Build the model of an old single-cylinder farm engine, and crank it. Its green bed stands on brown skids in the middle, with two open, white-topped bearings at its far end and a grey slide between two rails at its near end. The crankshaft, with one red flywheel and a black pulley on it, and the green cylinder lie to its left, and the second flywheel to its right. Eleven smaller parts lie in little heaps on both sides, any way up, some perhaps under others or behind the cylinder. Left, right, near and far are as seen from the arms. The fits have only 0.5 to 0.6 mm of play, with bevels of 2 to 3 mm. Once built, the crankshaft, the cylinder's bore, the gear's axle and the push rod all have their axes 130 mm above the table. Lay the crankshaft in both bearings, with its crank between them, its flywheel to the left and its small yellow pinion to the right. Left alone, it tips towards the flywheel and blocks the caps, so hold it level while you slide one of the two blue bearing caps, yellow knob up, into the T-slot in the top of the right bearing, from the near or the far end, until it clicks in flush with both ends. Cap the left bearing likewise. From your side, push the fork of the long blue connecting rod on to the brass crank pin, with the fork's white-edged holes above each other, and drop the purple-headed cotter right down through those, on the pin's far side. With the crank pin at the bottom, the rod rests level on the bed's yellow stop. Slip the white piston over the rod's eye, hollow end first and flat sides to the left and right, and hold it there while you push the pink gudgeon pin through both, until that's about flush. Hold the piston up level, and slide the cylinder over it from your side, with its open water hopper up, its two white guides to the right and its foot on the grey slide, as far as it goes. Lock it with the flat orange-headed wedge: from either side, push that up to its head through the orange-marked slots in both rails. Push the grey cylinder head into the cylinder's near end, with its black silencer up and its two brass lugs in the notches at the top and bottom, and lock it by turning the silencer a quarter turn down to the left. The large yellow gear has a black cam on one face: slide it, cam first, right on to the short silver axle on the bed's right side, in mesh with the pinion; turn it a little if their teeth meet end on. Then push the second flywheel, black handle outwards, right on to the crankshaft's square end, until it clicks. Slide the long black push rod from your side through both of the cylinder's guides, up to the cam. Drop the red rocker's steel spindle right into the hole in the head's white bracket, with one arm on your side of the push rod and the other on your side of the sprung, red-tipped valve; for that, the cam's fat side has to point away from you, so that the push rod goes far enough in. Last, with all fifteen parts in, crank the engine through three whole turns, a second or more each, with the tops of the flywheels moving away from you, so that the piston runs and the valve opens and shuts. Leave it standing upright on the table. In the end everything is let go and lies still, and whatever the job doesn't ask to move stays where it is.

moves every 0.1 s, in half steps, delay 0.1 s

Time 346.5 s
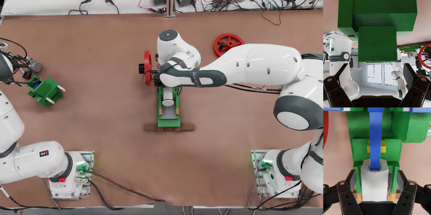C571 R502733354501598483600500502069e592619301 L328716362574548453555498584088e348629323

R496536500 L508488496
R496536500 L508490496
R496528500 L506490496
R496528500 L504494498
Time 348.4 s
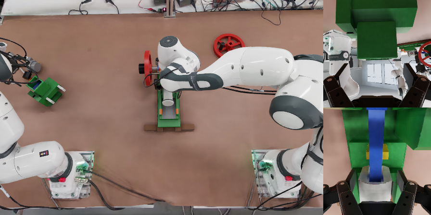C571 R502740353500599483600501502069e590621302 L329715361575547453554497584088e349628322

R500502500502500500460
R500502500500500500460
R500500500500500500460
R502500500500500500460
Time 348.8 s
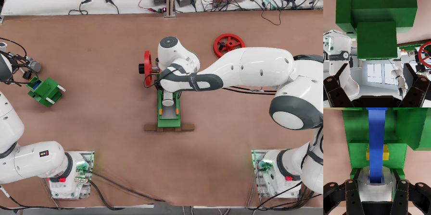C571 R502740353500599484600501502047e590621302 L329715361575547453554497584088e349628322

R502500500500500500460
R502500500500500500460
R502500500500500500460
hold
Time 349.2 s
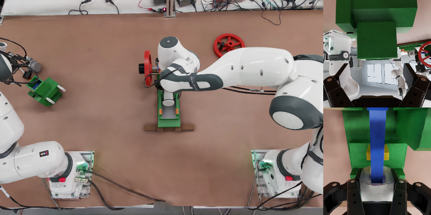C571 R502740353500599484600501502047e590621302 L329715361575547453554497584088e349628322

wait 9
L504504498500500502500
L506508496498500504500
L510514494
L512518492
L512520492
L510520490
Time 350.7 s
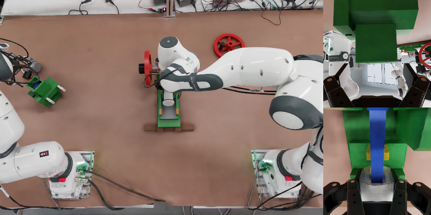C571 R502740353500599484600501502047e590621302 L331717361574547453555498584088e350628323

L510518490
L510518490
L510518490
L510518490
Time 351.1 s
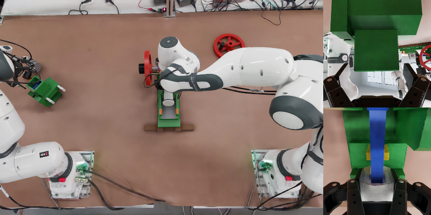C571 R502740353499599484600501502047e590621302 L332721360574547452554499584088e351628323

L510516490
L510516490
L508512492
L508510494
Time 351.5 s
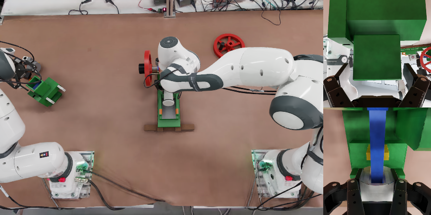C571 R502740353499599484600501502047e590621302 L334724358574547452554499584088e352628323

L508512494
L508510496
L506506496
L504502498
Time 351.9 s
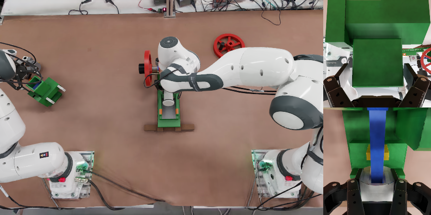C571 R502740353499599484600501502047e590621302 L335725358574547452555499584088e352628323

hold
hold
hold
L500498502502498502460
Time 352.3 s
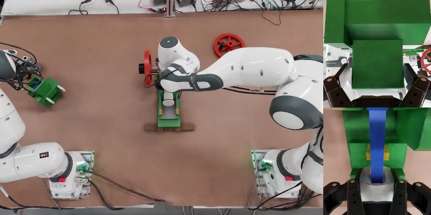C571 R502740353499599484600501502047e590621302 L335725358574548453554499584088e352627323

L500500500502500500460
L500500500502500500460
L500502500500500500460
L500502500500500500460
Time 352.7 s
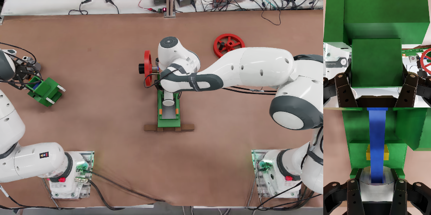C571 R502740353499599484600501502047e590621302 L335725358574548453554499584069e352626323

L500502500500500500460
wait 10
R500496500 L500490500
R500492500502500500490 L500480500
R500488500504500498490 L500464500
R500484500506500498490 L500446500
R498480500508500500490 L504422496
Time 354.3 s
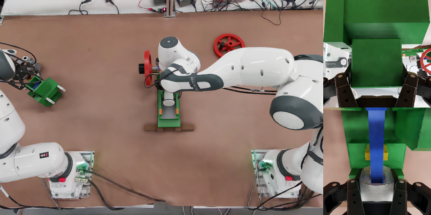C571 R503740354500599485600500503047e591620302 L335725358574549453554498584069e353625322

R496476500508502500490 L510398490
R496474500508502500490 L531390473498498498490
R494472502508504500490 L551390455496496498490
R494470502508504500490 L559400446494496498490
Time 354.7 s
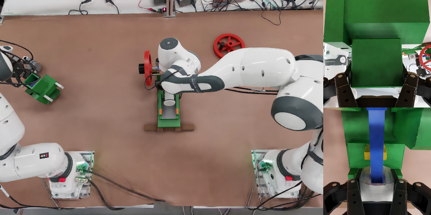C571 R503740354501599487600500504047e591620301 L337716358574550455553496584069e355620318

R494470502508504500490 L572414438492496500490
R494468502508504502490 L578426434492498500490
R494468502508504502490 L580436432492498502490
R494470502506504502490 L560446444494500504490
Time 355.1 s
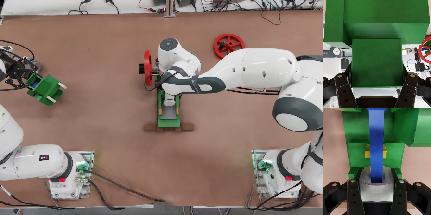C571 R503739354501599489600500504047e591619301 L348709351576548457551495586069e360611310

R494470502506504500490 L561446446494500504490
R494470504508504500490 L563444448494500504490
R494470504508504500490 L571442446494498504490
R494470504508504500490 L555446455494500504490
